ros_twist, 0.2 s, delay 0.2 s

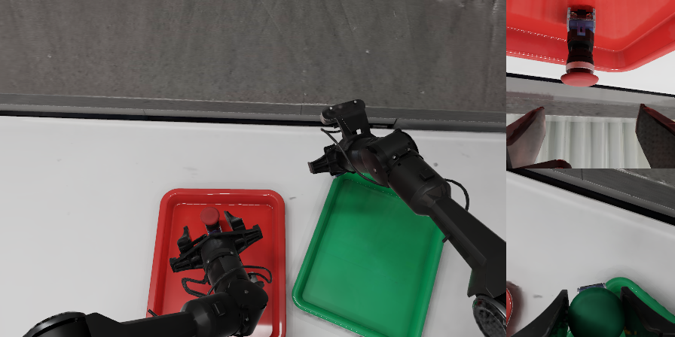R 430 -103 143, 49 17 -85, 33 -94 0, 37. L 289 138 117, 76 29 -58, -37 93 -2, 72. Camera 9 36 898, 46 3 -89, 2 -100 -2

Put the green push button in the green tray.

right_twist: {linear: {x: -0.058, y: -0.059, z: -0.011}, angular: {x: 0.00, y: 0.00, z: 0.00}}
right_gripper: {position: 0.025}
left_twist: {linear: {x: 0.000, y: 0.000, z: 0.000}, angular: {x: 0.00, y: 0.00, z: 0.00}}
left_gripper: {position: 0.072}
